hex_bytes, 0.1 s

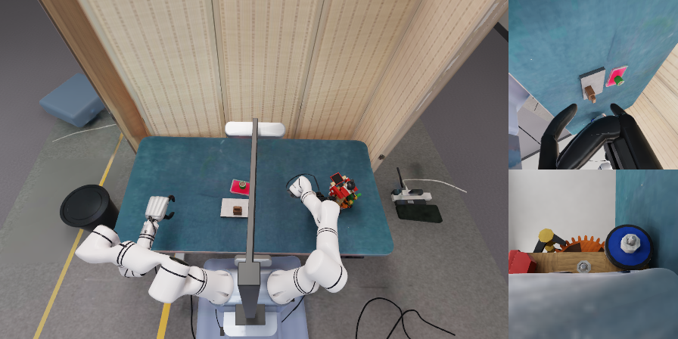R 419 1223 602, 98 3 -17, -3 100 2, 47, tips -27 91 128, -43 128 148, -35 73 84, -48 74 69, -61 80 56. L -362 1090 500, 64 70 32, 3 -44 90, 44, tips 30 87 121, 52 127 139, 44 73 82, 57 75 69, 70 80 55. Camera 1303, 1 84 54, 100 -1 0

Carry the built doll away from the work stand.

7FE80E8068077F77F2FFF800800800800800800800800800800800800800800800800800800800800800841800800800800800800800800800800800800800800800
